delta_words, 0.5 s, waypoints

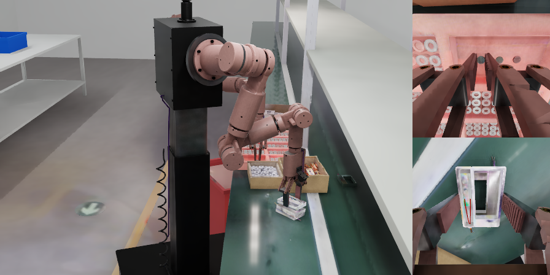R 302 799 1538, 1 100 -1, -75 0 -66, 57. L 223 812 1969, 0 100 -1, -100 0 4, 11. Base. Camera 849, 0 34 94, 100 0 0

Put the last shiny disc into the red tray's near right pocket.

R left 2 down 1 away 2 cw 1 close 12 L down 3 tipaway 0 close 2 B500500500
